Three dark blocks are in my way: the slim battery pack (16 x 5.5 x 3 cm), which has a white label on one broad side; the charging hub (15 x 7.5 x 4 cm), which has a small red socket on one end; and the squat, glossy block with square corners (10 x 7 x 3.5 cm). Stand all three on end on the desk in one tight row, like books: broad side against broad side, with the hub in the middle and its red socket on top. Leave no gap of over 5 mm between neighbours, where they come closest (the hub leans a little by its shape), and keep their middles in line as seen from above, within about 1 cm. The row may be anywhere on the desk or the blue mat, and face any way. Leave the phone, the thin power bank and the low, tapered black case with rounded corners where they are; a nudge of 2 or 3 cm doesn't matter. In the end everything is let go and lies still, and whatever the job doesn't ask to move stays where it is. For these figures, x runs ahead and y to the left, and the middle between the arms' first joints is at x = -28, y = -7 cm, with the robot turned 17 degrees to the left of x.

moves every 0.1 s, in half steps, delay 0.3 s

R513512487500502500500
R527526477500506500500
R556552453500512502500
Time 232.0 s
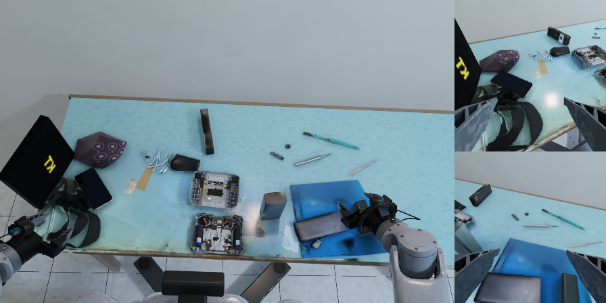C561 R593746355474559576594499534082e599710229 L393747334534559573591499459083e395704213

R573570435500514502500
R589586424498518502500
R591590422498518504500
R572588447498516504500
R553584474498514502500
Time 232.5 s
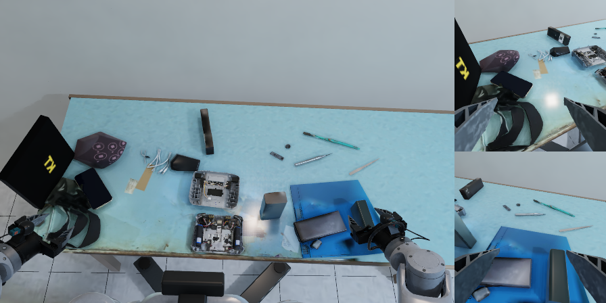C561 R604757346479558579596498527082e595711223 L393747334534559573591499459083e395704213

R522558503
R505536520
R497514518
R498504508
hold
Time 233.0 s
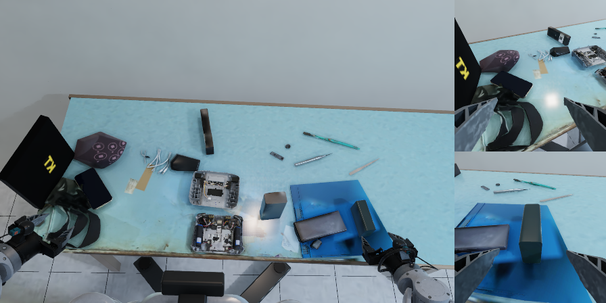C561 R618776338486558580599500517082e593713221 L393747334534559573591499459083e395704213

hold
hold
R496504510500500498482
R493510520500500498482
R488520537500498500491
R488530549
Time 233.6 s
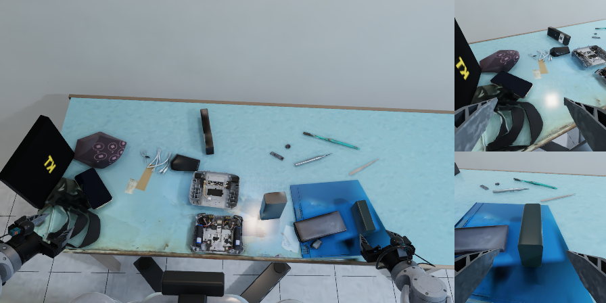C561 R617777340486558580599500517078e594714223 L393747334534559573591499459083e395704213

R490528544
R490522539
R493516528
R495512520
R498506510
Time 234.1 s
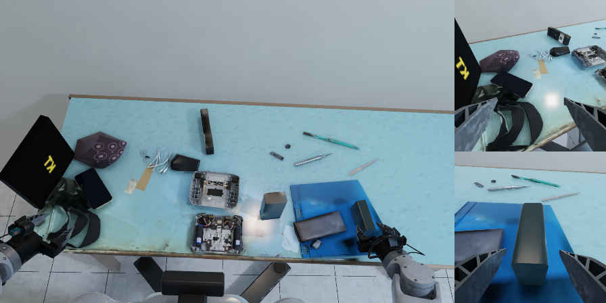C561 R615783349486558580599500517065e598716230 L393747334534559573591499459083e395704213

R498502504
hold
hold
hold
hold
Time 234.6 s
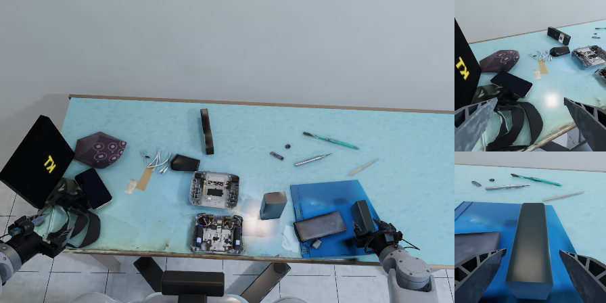C561 R615785352486558580598500518065e600716233 L393747334534559573591499459083e395704213

R500498500500500500460
R500498500500500500460
R500500500500500500460
R500500500498500500467
R500500500500500500467
R500500500500500500467
hold
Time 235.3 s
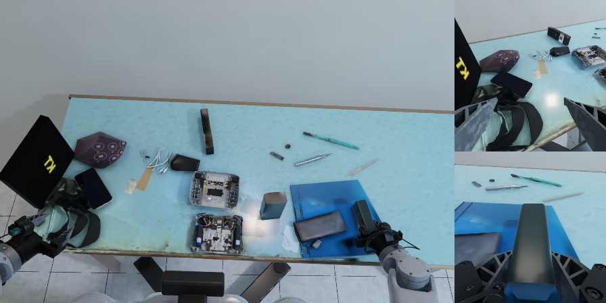C561 R615785352486558580598500518034e600716233 L393747334534559573591499459083e395704213

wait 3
R500480500
R500458500
R479432515492486496490
R457420528484474495490
R430428553477458489490
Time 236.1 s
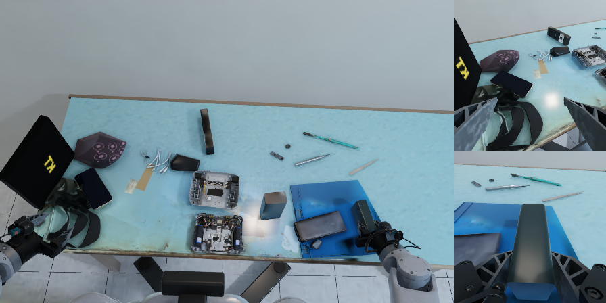C561 R615783352486559579598500517034e601715234 L393747334534559573591499459083e395704213

R415452562469448485490
R407464568467446481490
R409468570469446479490
R407474570473444477490
R407476572475444473490
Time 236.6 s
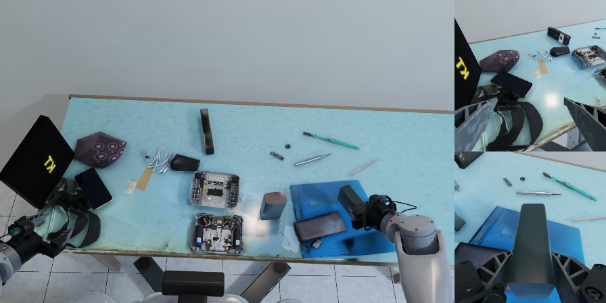C561 R601769360470576557589500546034e607708248 L393747334534559573591499459083e395704213

R403478570477444471490
R403478572479444469490
R403480570482444467490
R403482570486444465490
R403484570488444462490
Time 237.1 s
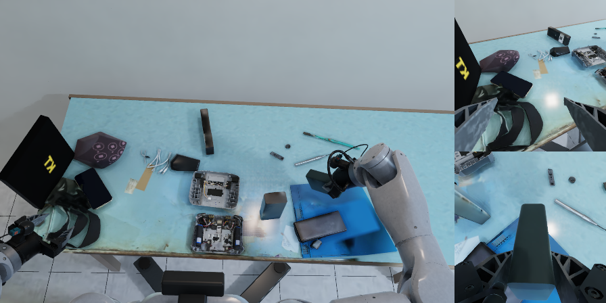C561 R579764376472594519557500582034e606698286 L393747334534559573591499459083e395704213

R405488570490444460490
R403492568496444460490
R403496568500444460490e362460586
R403500566502446462490e357468569
R409498568508446458490
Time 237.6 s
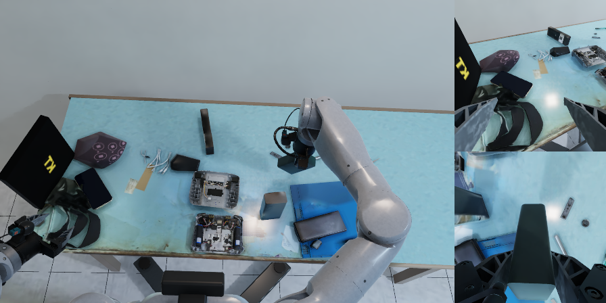C561 R558761392501600500511500599034e583689319 L393747334534559573591499459083e395704213

R407504568512446459490
R403514564512446463490
R407522562514446465490
R409528560519448467490e396520509
R432548541515462475490e422528504
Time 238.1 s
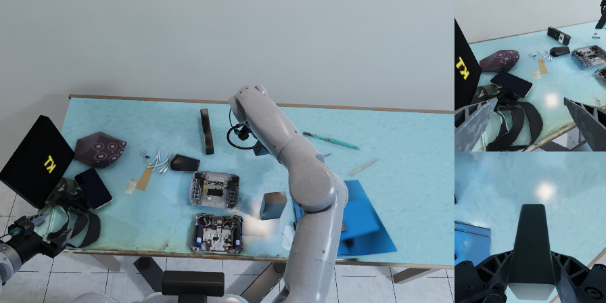C561 R536762410533593514462499593034e551685334 L393747334534559573591499459083e395704213

R455560526509476484490
R480556511504490492490
R494544500
R502522500
R504506502
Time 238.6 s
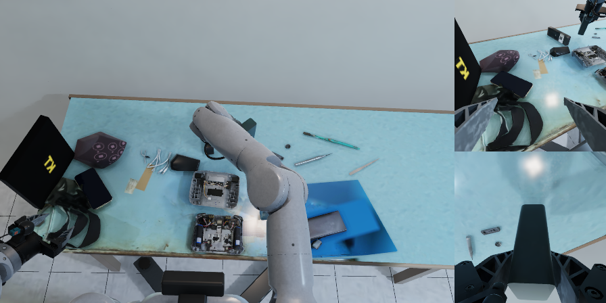C561 R519772421543582538434500575034e532692337 L393747334534559573591499459083e395704213

R502498504
R502498504
hold
hold
hold
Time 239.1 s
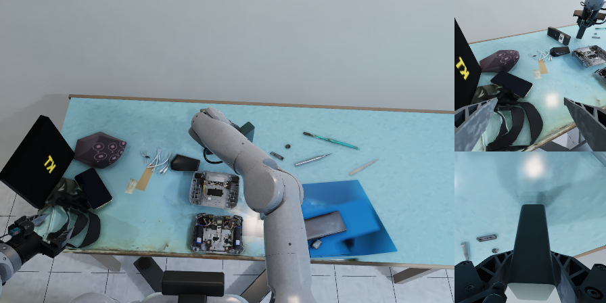C561 R519776421543582538434500575034e531696337 L393747334534559573591499459083e395704213

R502502500
R500508500
R500514498500498500490
R502518498
R504518498
R504516500
R502512500
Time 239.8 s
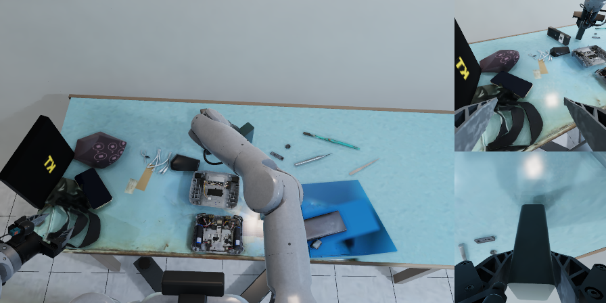C561 R518778421543582539433500574034e531696337 L393747334534559573591499459083e395704213

R500510500
R500506500
R500506498
R500506498
R500506498
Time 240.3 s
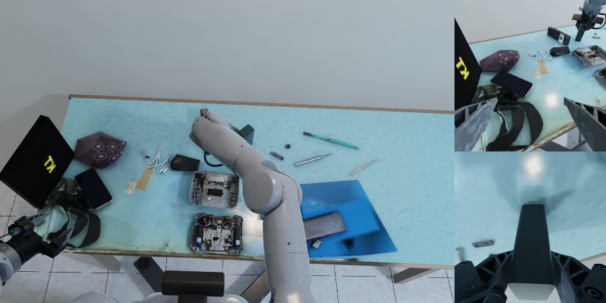C561 R519781422543581539433500574034e530698337 L393747334534559573591499459083e395704213

R500506496
R500506496
R500506496
R500506496
R500506496
R500506496
R500504496
R500504496
R500504496
R500504496500500500540
R500504496500500500540
R500502498500500500540
R502498502500500500522
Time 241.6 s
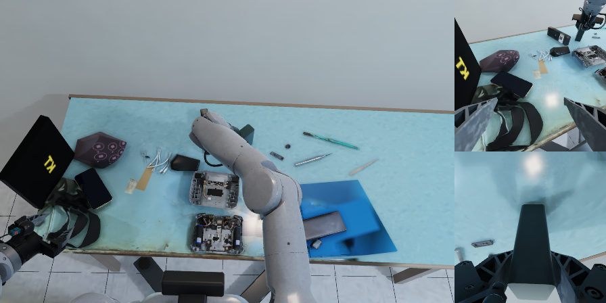C561 R519781422543581540433499574037e530698337 L393747334534559573591499459083e395704213

R502498502500500500508
R502498502
R502498502
R504498502
R504498502
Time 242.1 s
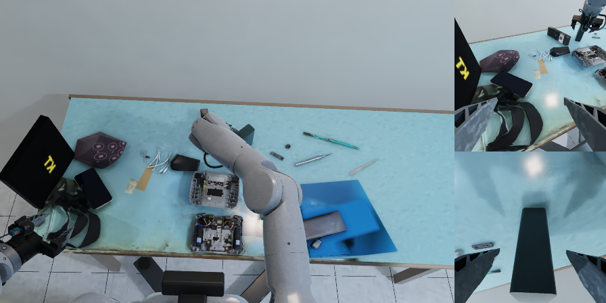C561 R519782421543581539432500574082e530698337 L393747334534559573591499459083e395704213

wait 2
R492480494 L512502509494508502500
R483464487 L525506519490518504500
R467432473 L548510536482536511500
R456408462 L562514549477546517500
R492416450489512517500 L577514563475556523500
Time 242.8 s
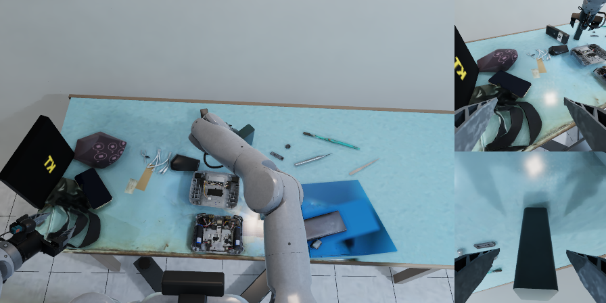C561 R518780420543581539432500574082e532696337 L395747335536561570589499455083e392703217

R535436440477526533500 L583516566475560525500
R582462446474538541500 L587516570479562527500
R596482448472540547500 L587516570481562529500
R604498449474542551500e629490468 L589514570483562531500
R606502451478542551500e626498458 L591514570487562533500
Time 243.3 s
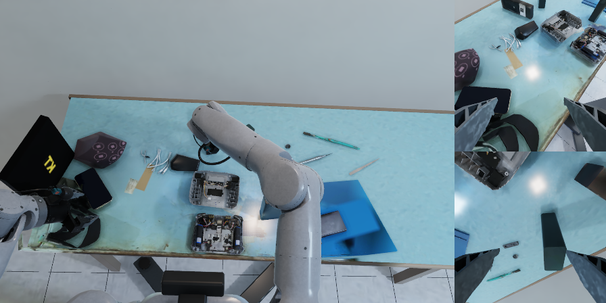C561 R517765407534591524442500582082e542682334 L411752348546581536562500421083e374699249

R610502453482540551500 L593514572493562532500
R606506453484540555500 L593510572495562532500
R604510451489542557500 L589512570500560534500
R602514447491542558500 L587512570504560536500
R596516446497540560500 L581514570508560538500
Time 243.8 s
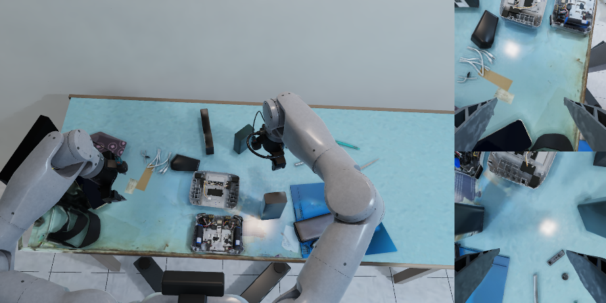C561 R540764393491600498474500597082e574683324 L431756365528596503510500401083e376703296

R596518444501540560500 L581514570512560538500
R587520438503538562500 L581516568516560535500
R581524436505536564500 L583516568518558533500e615454559
R565530431509532566500 L583516570521558531500e610452543
R553536426513530563500 L577512573527560531500
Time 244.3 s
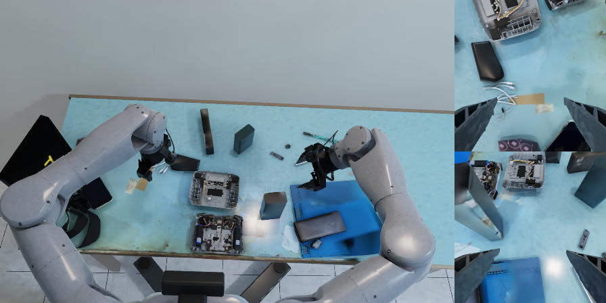C561 R562767380440580506508499600082e599695302 L452761383496600503456501410083e401694326

R522534419515540555500 L579518570529558525500
R498532414514548549500 L581522566529558523500
R464510412514556537500 L577528565529556519500e567492511
R448502416509564526500 L577530565529554515500e556498507
R430476423511568520500 L553528560527542513500
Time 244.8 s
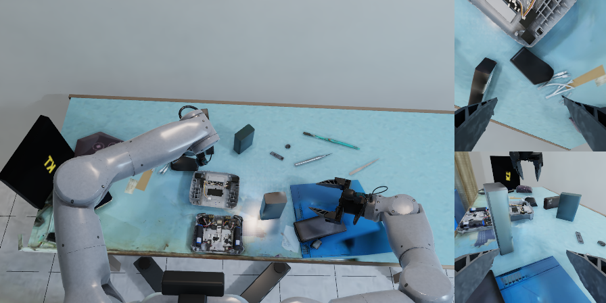C561 R571771364414532539540497591082e608705280 L473764403480592534416501446083e425688336

R427476429507570514500 L540538548518532505500
R419468438508570510500e480492409 L517542531508516504500
R413468438508574510500e486516447 L501538518
R418468462508570510500e503540516 L498522508
R421468480510566510500e506578552 L498510502
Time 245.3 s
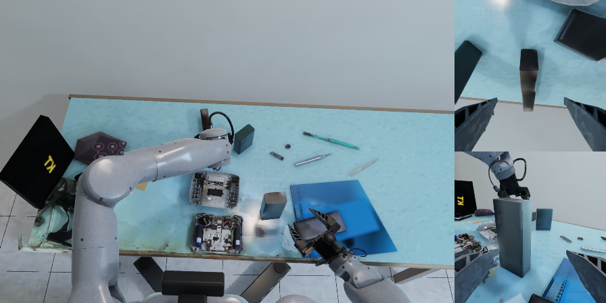C561 R558771348444514582583498556082e608703251 L489772418490580559402501483083e436690338

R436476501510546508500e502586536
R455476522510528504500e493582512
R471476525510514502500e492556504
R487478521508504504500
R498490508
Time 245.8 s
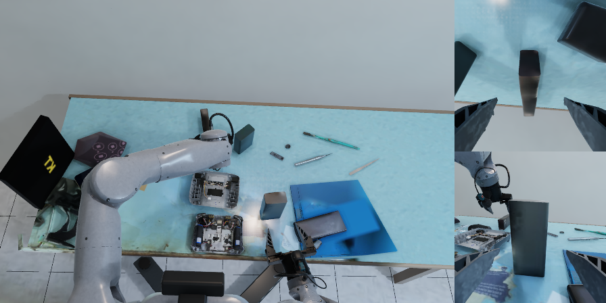C561 R546772342480511597598500520082e607710249 L489775419490580560401500483083e438693338

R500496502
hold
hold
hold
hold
